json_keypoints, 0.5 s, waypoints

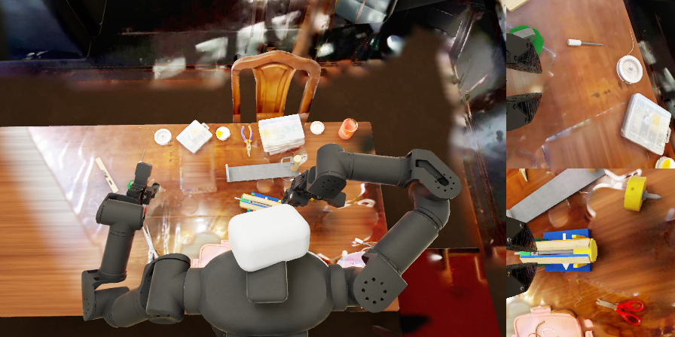R 284 -92 225, 1 27 -96, -96 28 7, 12. L 397 437 124, 54 5 -84, -24 -95 -21, 24. Camera 28 25 1325, 33 0 -94, -2 -100 0
{"right": {"points": [282.8, -123.6, 340.7, 299.6, -96.2, 224.0, 268.7, -87.1, 226.1]}, "left": {"points": [332.0, 431.0, 224.5, 391.8, 415.8, 119.3, 402.4, 457.6, 128.5]}}

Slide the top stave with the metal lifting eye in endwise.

{"right": {"points": [282.9, -123.2, 341.1, 299.7, -95.7, 224.4, 269.3, -86.7, 226.5]}, "left": {"points": [358.9, 549.5, 192.3, 435.9, 560.8, 98.1, 422.2, 603.9, 103.2]}}
